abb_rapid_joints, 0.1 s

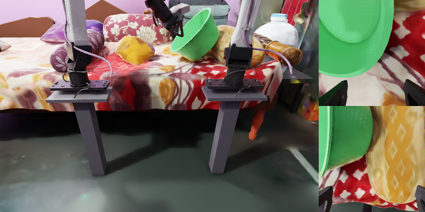R joints -13 75 91 -79 -6 -10, 276 -327 721, 45 0 -89, -2 -100 -1, 90. L joints -52 97 70 -20 7 19, 267 -97 588, 32 -61 -72, -93 -33 -14, 60. Camera -632 1 729, 86 -1 -51, -2 -100 0
T_ROB_R: MoveAbsJ [-13.2,75.3,90.7,-79.1,-5.9,-10.3], vmax, fine, tool0;
T_ROB_R: g_MoveTo 89.6;
T_ROB_L: MoveAbsJ [-52.2,96.8,69.8,-19.9,6.8,18.7], vmax, fine, tool0;
T_ROB_L: g_MoveTo 60.0;

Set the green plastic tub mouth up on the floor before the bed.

T_ROB_L: MoveAbsJ [-54.0,102.8,75.4,-13.7,10.7,24.7], vmax, fine, tool0;
T_ROB_L: g_MoveTo 59.8;
